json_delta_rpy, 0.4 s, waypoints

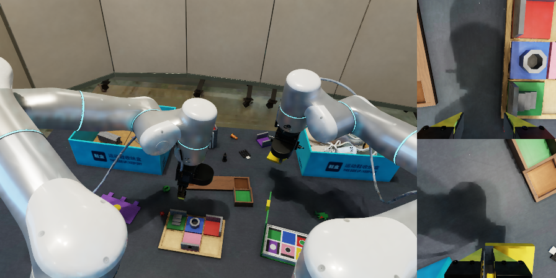R 819 -255 138, 11 -6 -99, 41 91 -1, 10. L 649 111 91, 1 11 -99, -100 7 0, 43. Camera 15 -3 911, 75 3 -66, 7 -100 4

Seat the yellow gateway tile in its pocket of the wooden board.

{"right": {"position": {"x": -116.4, "y": 77.5, "z": 16.7}, "rotation": {"roll": 0.1, "pitch": -0.3, "yaw": 7.4}, "grip": 0.00}, "left": {"position": {"x": 72.4, "y": 71.4, "z": -19.1}, "rotation": {"roll": -6.3, "pitch": 0.6, "yaw": 4.1}}}
